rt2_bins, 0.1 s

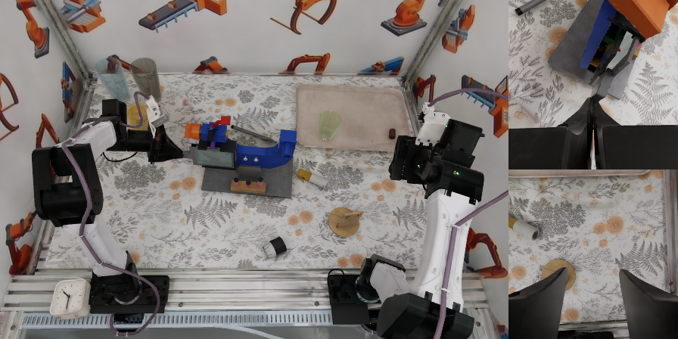R 241 -373 232, 70 -5 -71, -8 -100 -1, 56. L 355 196 113, 20 -90 -38, -91 -32 27, 0. Camera -172 7 954, 49 -2 -87, -1 -100 2

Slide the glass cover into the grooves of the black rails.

0 123 136 122 129 132 131 0 127 134 129 131 128 128 255
